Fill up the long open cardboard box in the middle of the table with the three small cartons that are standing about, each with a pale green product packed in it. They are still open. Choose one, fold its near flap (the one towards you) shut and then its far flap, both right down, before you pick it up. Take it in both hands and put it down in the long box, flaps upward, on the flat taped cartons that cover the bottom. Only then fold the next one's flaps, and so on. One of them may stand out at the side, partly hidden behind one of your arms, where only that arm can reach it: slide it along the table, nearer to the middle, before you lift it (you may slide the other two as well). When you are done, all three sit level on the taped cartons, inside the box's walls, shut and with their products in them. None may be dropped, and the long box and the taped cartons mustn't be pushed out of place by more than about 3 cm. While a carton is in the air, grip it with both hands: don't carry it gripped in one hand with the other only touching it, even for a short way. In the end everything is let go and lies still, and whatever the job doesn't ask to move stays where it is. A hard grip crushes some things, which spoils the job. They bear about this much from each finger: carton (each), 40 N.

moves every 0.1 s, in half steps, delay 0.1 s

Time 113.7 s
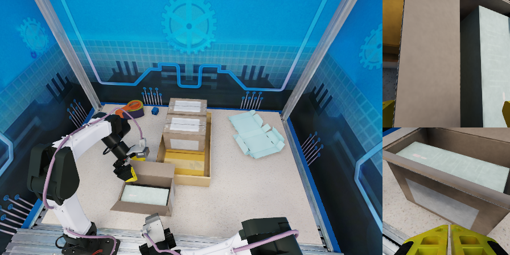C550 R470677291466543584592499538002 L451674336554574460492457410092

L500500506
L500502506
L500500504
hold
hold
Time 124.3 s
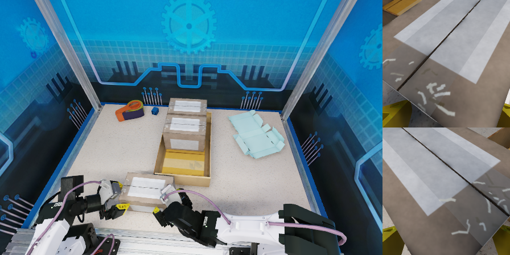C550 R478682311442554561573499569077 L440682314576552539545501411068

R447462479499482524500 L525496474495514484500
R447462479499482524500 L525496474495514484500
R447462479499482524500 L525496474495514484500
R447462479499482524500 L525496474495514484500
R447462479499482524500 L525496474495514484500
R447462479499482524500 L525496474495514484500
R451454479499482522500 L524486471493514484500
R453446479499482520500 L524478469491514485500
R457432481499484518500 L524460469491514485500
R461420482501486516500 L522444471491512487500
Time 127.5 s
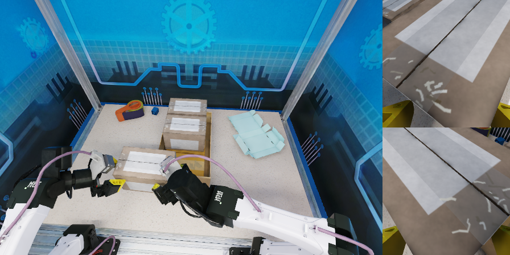C550 R482649320443553563573497568075 L444648323575551542547505412065

R490480509505472520500 L557494543501504490500
R491480515507470518500 L559494547503502490507
R497484520507470518500 L565494550505504490500
R495480516507468518500 L565492548510504491500
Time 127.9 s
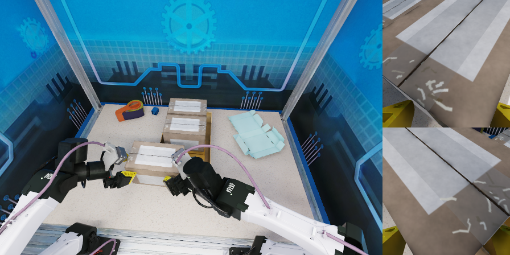C550 R489650326443554562573498569075 L450648329576551541546502411064

R499478520509470517507 L569488552510506491500
R501476524511470517500 L573486554510504491507
R497476516509468517500 L569480548512506491500
R499474520511470517500 L571466550515506491500
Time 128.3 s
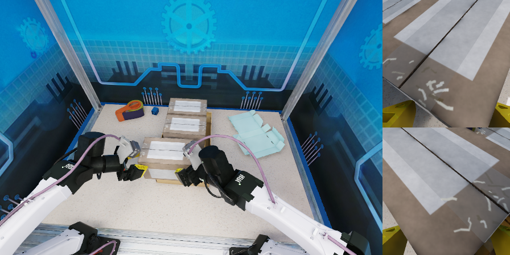C550 R497652334443555561572498569074 L459652336576553539546499411061

R497474520511470517500 L571454550519506489507
R497476520511472517500 L571450550519506489500
R485476511511472515507 L559452541519506489500
R478480505509476515500 L548456533519506489507
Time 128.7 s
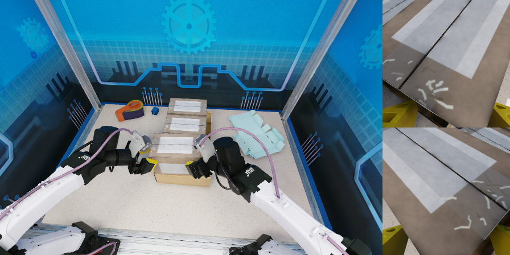C550 R507652341442555561572498570073 L467653343576554537545497411059

R474482506507478514500 L542460528517506491500
R474484508507480514500 L543462523517506491500
R472486508507480514507 L541462522517506491500
R470486508507482512500 L539462518517506491500
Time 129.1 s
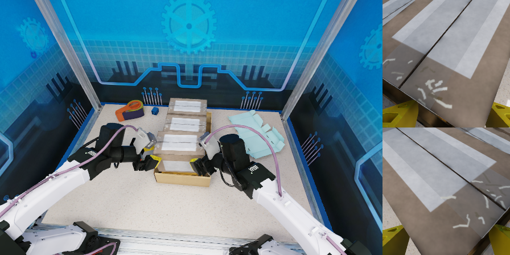C550 R510652344442554560572499570071 L470653346576554536545497411057

R470484508507482512500 L537460518517506491500
R472484508507484512500 L537462518517508491507
R473482510509484512500 L539462518517508489500
R472480508509484513500 L537462516517508489500
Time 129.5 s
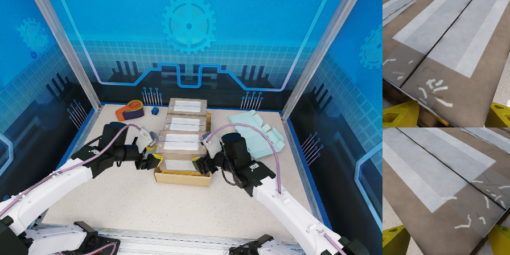C550 R512653345443555560572499569070 L472654347576554536545497411055

R468478506509484513507 L535462512517508489507
R466478504509484513500 L533460510515508491500
R464478502509482512500 L531460508515508491500
R462478500509482512500 L529462508515508491507
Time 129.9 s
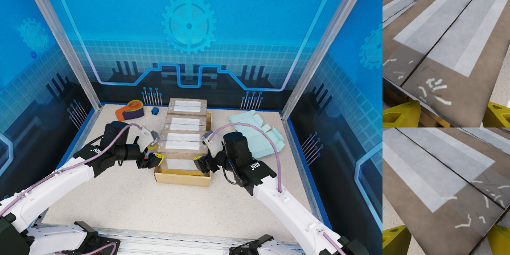C550 R513653346443555561573500569068 L473653348576554536545497411053

R460478498509482512500 L528464506515508491500
R460476498509482513500 L526466504513506491500
R458476499509482513507 L526468504513506491500
R458476499509482512500 L526468504513508491500
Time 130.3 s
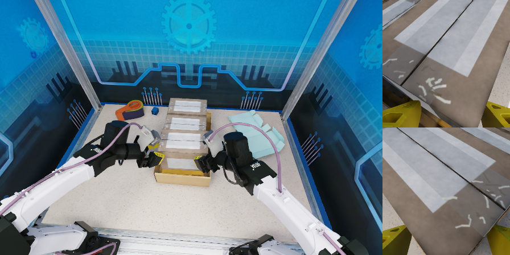C550 R513653346443555561573499568068 L473653348576554537545498411052

R458476499509482512500 L526468504513508491500
R458476499509480513500 L524468505513508491500
R448484499513484515500 L518478505517510489500
R436490502517488517500 L510488503521514487500
R436512500517486517500 L510508505519512487500
R437536492513482515500 L512532501517512489507
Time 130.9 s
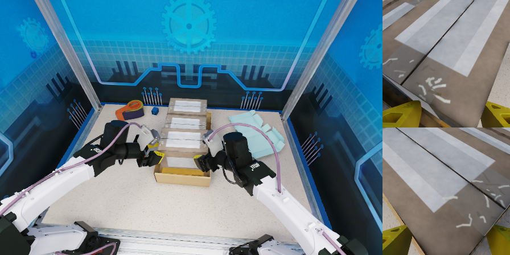C550 R513653347444554563574498568067 L473652349576552538545499411051

R443542485509480515500 L518538493513512491500
R447538483507480516500 L519534491513512491500
R449526483509480515500 L521524491513512489500
R449522483509480515500 L523522491513512489500
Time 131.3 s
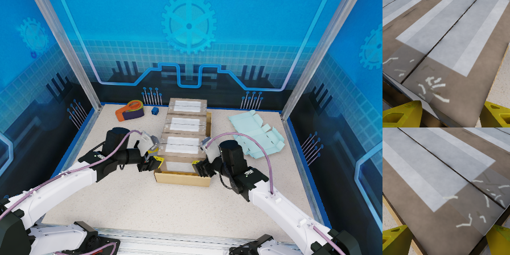C550 R512663347444554563574498567066 L472661349576552539545500411050

R453520483507482514500 L521520491512512491500
R457518481505482512500 L519518489508510494500
R459514480503484510507 L519514489506510496500
R459514480501484510500 L517516489504510496500
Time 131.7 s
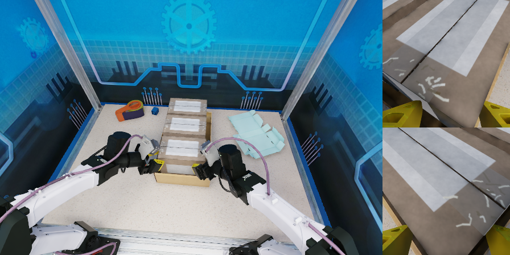C550 R512667346444553564574498567066 L471665348576552539545500411050

R461520478498484508500 L515520487504510496500
R463524478498484508500 L515524485502508498500
R465530476496484506500 L513528483500508498500
R464534474494484506500 L511532483498508500500
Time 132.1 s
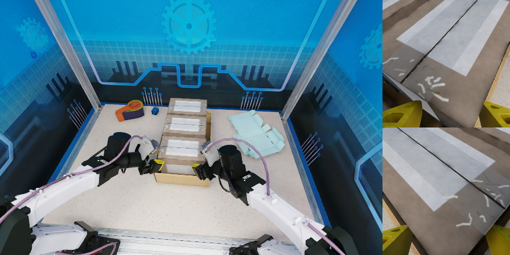C550 R512667346444552564574497567066 L472666349577551540546501411050

R464532474494484506500 L513530481498508500507
R464532474494484506500 L513530481496508500500
R464532474492484504500 L513530481496508500500
R466532472492484504500 L513530481496508500500
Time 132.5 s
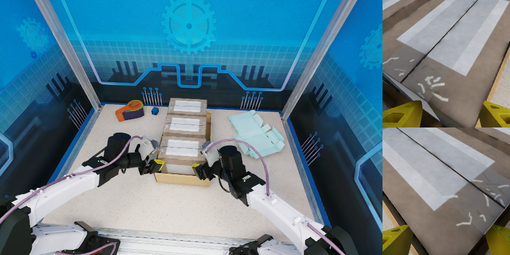C550 R512667347444551565575497567066 L471666349577550540546502411049

R466532472492484504500 L513530481496508500500
R466532472492484504500 L513530481496508500500
R466532472492484504500 L513530481496508500500
R466532472492484504500 L513530481496508500500
R481526477494488502514 L503526484498506500514
R495522482496492502506 L493520488498504500506
R509516487498496500511 L484516493498502500511
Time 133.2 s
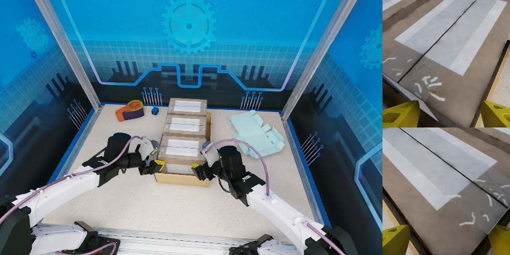C550 R511667346443551564574497567073 L472666349577549540545501411057

R526512494500502500506 L472512500500498502506
R535500480500500500517 L457504491500496504533
R544494467498500500512 L441494481500494504528
R549474447496496498506 L426470466498496506514
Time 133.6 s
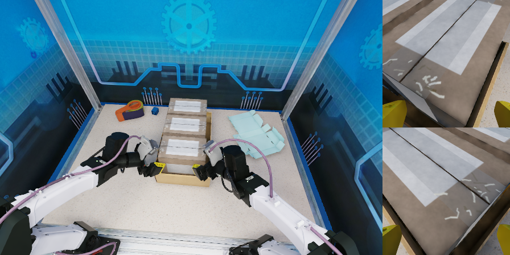C550 R515664347444549567576496565089 L470664348579547539544501410085

R554462435492494496500 L417458453494498508500
R562452428488492497500 L409450447491498511500
R566438428488492497500 L407438445490500509500
R566444432488490499500 L407448445488502509500
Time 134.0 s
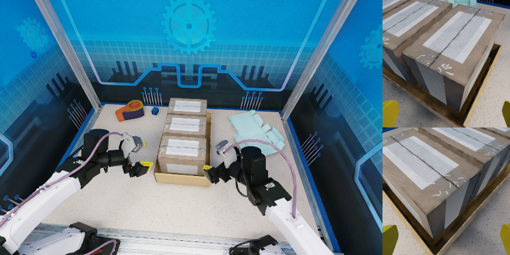C550 R526653340446547570577494563092 L459651345579544543546505411092

R560462432486488499500 L412468443485504509500
R531498446482486499500 L443500449482506507500
R501518458482484499500 L473520456482506507500
R482526469484482501500 L492530462482506505500
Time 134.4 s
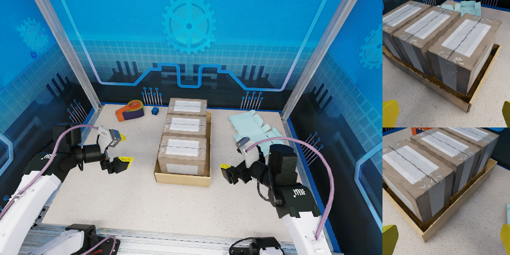C550 R538643335449547572579493561092 L446641343577545546548507413092

R483520479488486503500 L494524472486502505500
R485512487492490502500 L493520480490500505500
R485508489494492502500 L493516484492500504500
R490506493494494502500 L493514488494498502500
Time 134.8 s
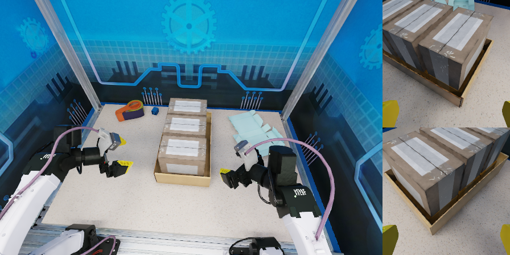C550 R537645332445550567576496565092 L446643339578547541545503411092

R492506496496496502500 L495510490
R494504498 L498508494
L498510498
L498512502
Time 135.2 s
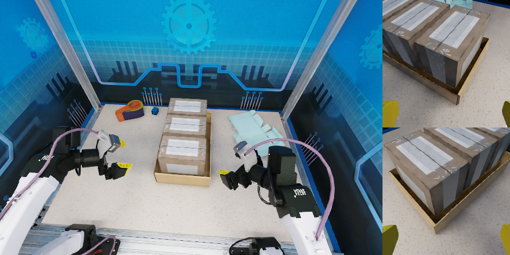C550 R536645331444551565575497566092 L446643337578548540544503410092

L498512502
L498512502
L498510502
L498508504
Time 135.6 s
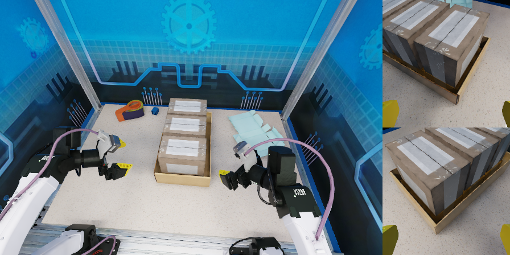C550 R536645331443551565574497567092 L446643337578548540544502410092

L498504504
L498502504
L498502504
L498502504
L498502504
L498502504
L498500504
hold
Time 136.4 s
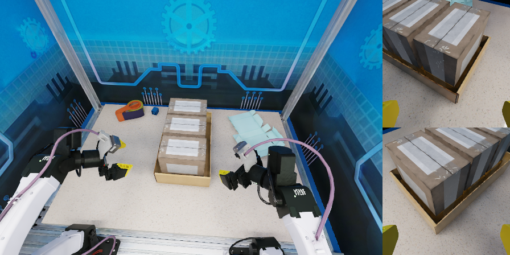C550 R536645331443551565574497567092 L446644337578549540545501411092

hold
hold
hold
hold
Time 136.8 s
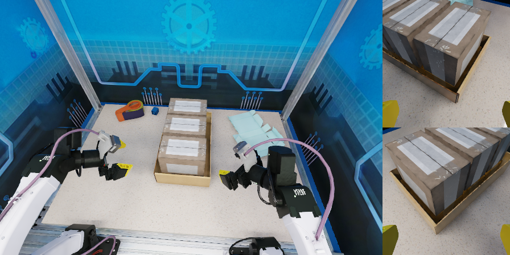C550 R536645331443551565574497567092 L446644337578549540545501411092

hold
hold
hold
hold
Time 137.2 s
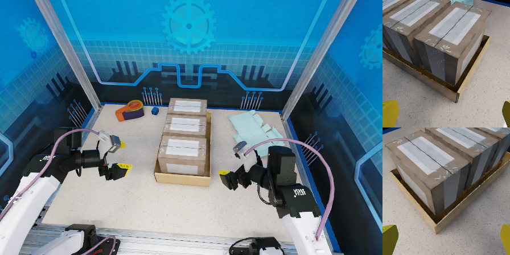C550 R536645331443551565574497567092 L446645337578549540545501411092

hold
hold
hold
hold
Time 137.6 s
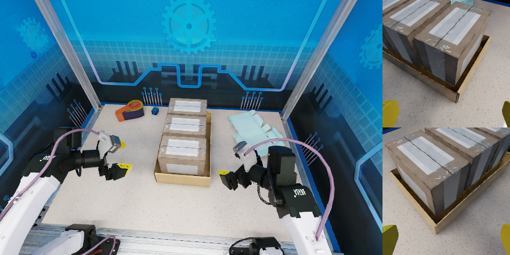C550 R536645331443551565574497567092 L446645337577549540545501411092

done
